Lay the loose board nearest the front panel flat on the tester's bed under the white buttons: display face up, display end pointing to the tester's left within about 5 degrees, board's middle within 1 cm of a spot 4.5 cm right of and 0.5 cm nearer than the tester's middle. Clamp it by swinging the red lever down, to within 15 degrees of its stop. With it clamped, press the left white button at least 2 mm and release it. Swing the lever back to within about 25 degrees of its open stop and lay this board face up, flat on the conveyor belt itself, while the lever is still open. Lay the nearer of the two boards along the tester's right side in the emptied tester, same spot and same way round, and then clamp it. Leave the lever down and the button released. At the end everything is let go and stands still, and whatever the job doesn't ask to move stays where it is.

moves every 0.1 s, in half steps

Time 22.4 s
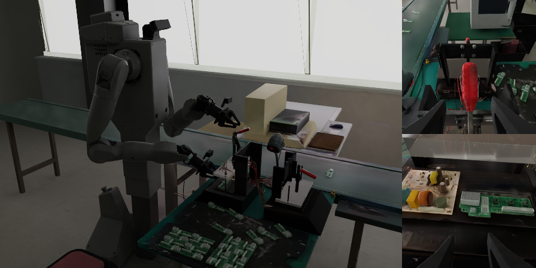C520 R525716662581544462458500409034e373681671 L547643652580539453449500414046e456681754

R501496502
R503496501
R503496501
R503496501
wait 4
R494498496500494500500 L510502492
R486498490500488500500 L522506486
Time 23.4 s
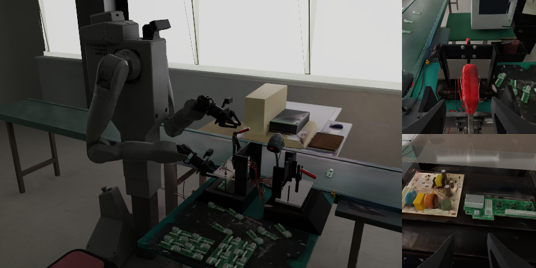C520 R525714663583543465461501408034e372681669 L549643651580538453449501414046e457680754

R478500480498486501505 L535510479500498500493
R472506476499486503505 L542512474500498500493
R468504469499480503506 L541510472500500500493
R466500464499476503500 L539506478e540488492
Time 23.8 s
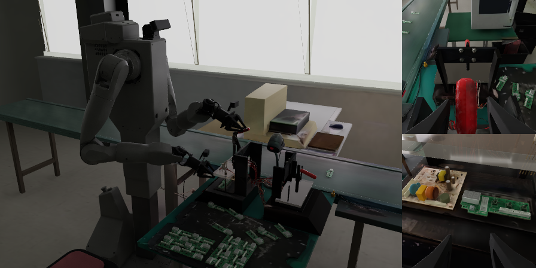C520 R521714660587543477474501403040e366678659 L555646646580539454449501414037e462679751

R460502455497474503505 L531502485e534490500
R460504453496474501500 L522502490
R464502458498472501500 L509504497500500500481
R465502457499474503500 L502504499500500500481
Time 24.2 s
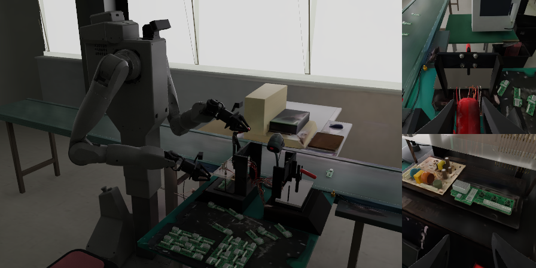C520 R514714653590544495494501400043e359672642 L559646644580538454450501413025e466677750

R470502451498474501500 L498502501500500500490
R470500453498474501500 L497504499500500500495
R470504453496474501500 L484492508497500497495e503504520
R472506451496474501500 L469482515495500491495e494508532
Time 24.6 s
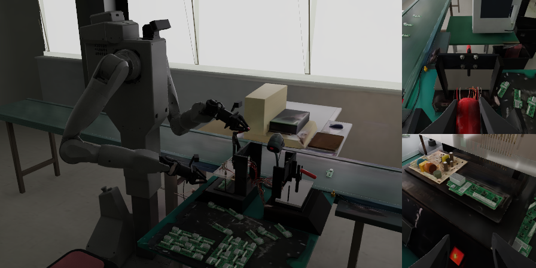C520 R509713647590543512513500401043e355664626 L558645645581535454450501413022e466678752

R477506453498474501500 L447476530493502486505
R480510450499474503500 L431476540490500484500
R489512453497474503500 L422492543488502483500
R499510456496474501500 L423510545489502483500
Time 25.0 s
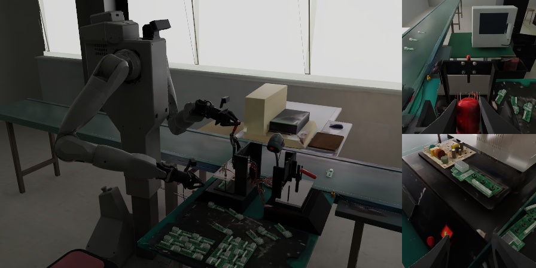C520 R505715640585544530533501406043e356657614 L547640651585521452450501413022e460681763

R512508455497476499500 L426534544492502484500e419520576
R515510459499476498500 L430550542492500484500e408518574
R520516461498474501500 L437572538491498486500e410512575
R523516464498474501500 L444586533491500486500
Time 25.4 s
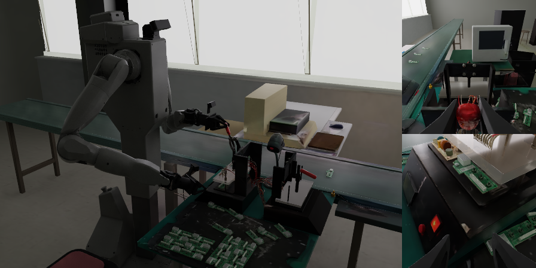C520 R507718635577544546551501414043e363655606 L535646658587504451451500413022e447683777

R529514462497476499500 L463594522495502491500
R531512461497476499500 L479604514499502496500e453500540
R528518466497476499500 L495600504e459502515
R529518468497476499500 L503602497505500507500
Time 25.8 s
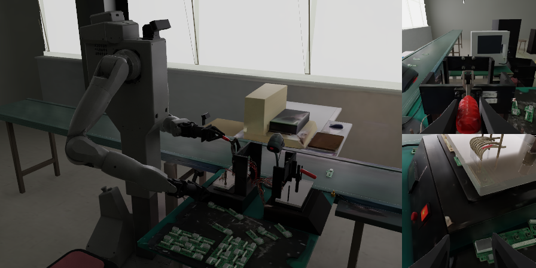C520 R510722630567544560566500425043e373656602 L531661661586497450450501413022e440683785

R524520472499480498500 L508574493505500507500
R520522478499484498500 L506548494502500506500
R513524489500486500500 L503530497502500506521
R509528497500484500500 L501526497502502506521
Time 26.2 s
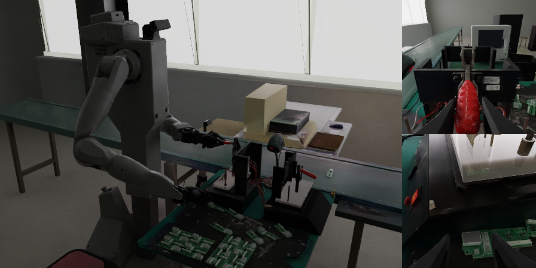C520 R512726627559544568576500435043e382657601 L532668660587499450450501413034e439683785

R509522497500488500500 L488520509504502505515
R511514494499494498500 L474518518504502505500e468498518
R507508495499496498500 L454536521506508511500e457496533
R501510497500494500500 L437556519510512516500
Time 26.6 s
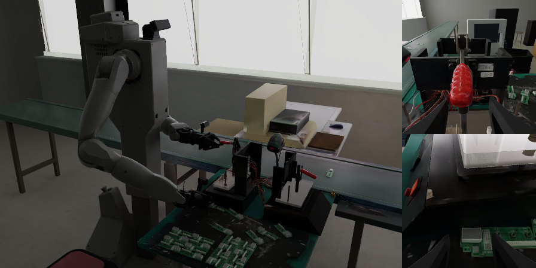C520 R513729627555544571580499439043e386658602 L527672661584504446446500416041e436683787

R504508499 L452564496516518520485
R505504496 L470560470518524521485
R504500499 L491548458518520519481
L507538459517512517490
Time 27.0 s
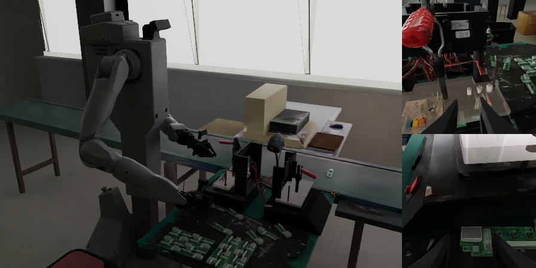C520 R513730626554544572580499440043e387659602 L520684657575521437435502424022e435683791

L514534463516504514488
L518530466515500512494
L522526473514496510495
L522522479512494509500
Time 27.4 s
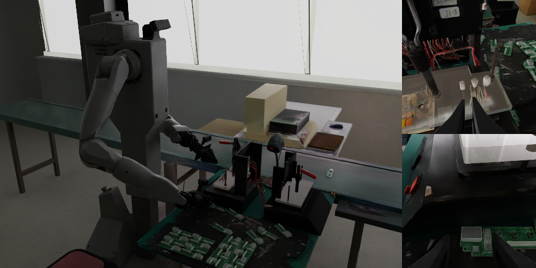C520 R513730626554544572580499440043e387659602 L523692651572535440435505425006e439684782

L522514484508494505500
L519512487508494505500
L514510491506496504495
L510506492503498503495
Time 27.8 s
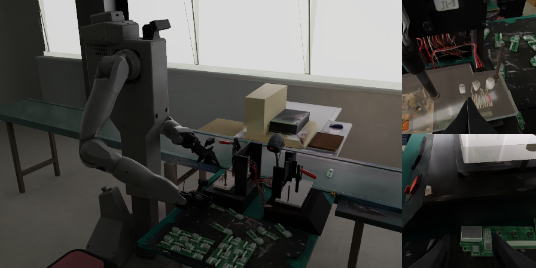C520 R513730626554544572580499440043e387659602 L526694648572540444437507423000e440684776

L506504498
L503502501
hold
hold
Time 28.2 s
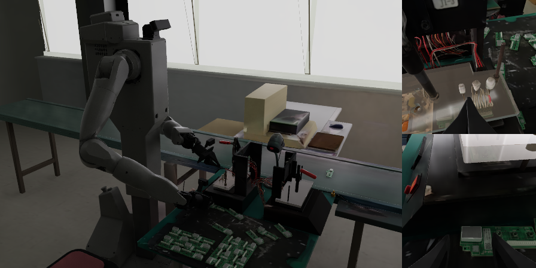C520 R513730626554544572580499440043e387659602 L526695648572541444437507423000e440684776

L514500493
L526498484
L539496478
L546492475
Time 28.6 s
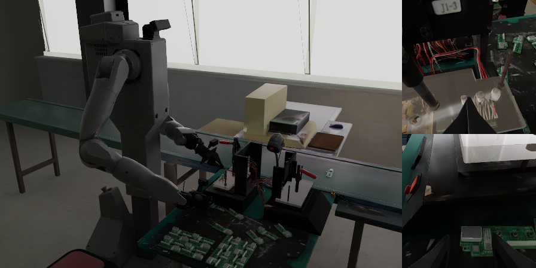C520 R513730626554544572580499440043e387659602 L531695646572541445437507423000e443684773

L535504479
L522516486
L508526493
L501530497
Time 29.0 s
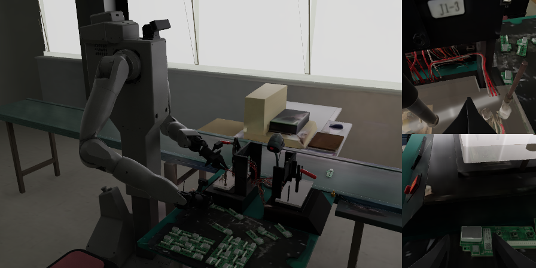C520 R513730626554544572580499440043e387659602 L536698643573541445437507423000e446684769

L499526498
L497522499
L498516501
L498514501
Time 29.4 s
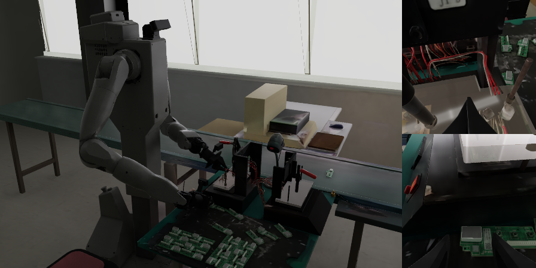C520 R513730626554544572580499440043e387659602 L536699643573540445438507422000e446684769

L498512501
L497514503
L496514501
L496514501
L498510501
L498512501
L496494501
L495478504
L476456517491504493500
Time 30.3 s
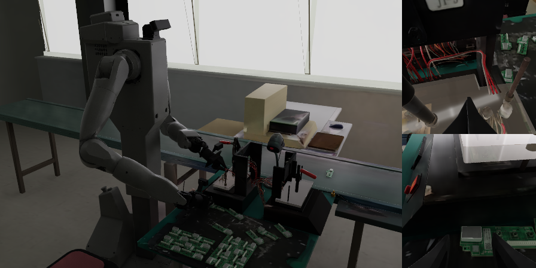C520 R513730626554544572580499440043e387659602 L535697643573540444437507423000e446684771

L459440528479508482500
L454448555471510472500
L458466573470510468500
L492464579471506472500
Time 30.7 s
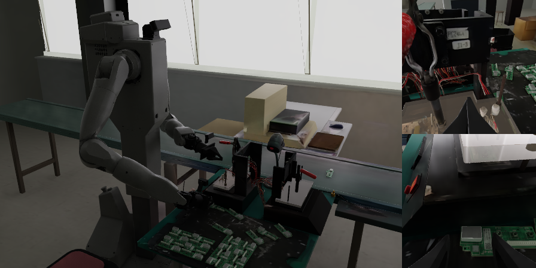C520 R513730626554544572580499440043e387659602 L529685652574513434433502426000e443683785

L523456575475502477500
L525440546484500486500
L511428519491500493500e497498510
L485420505e485500501
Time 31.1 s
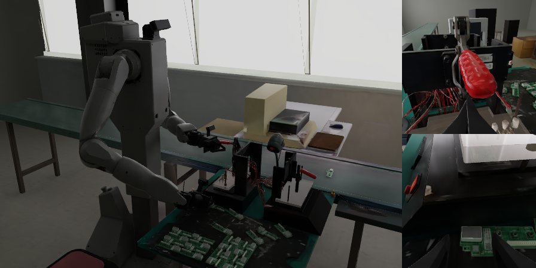C520 R513730626554544572580499440043e387659602 L533675661574501433433501426000e444681794

L472418506
L477414506501500502500
L490400502501500502500
L508392493502502506500
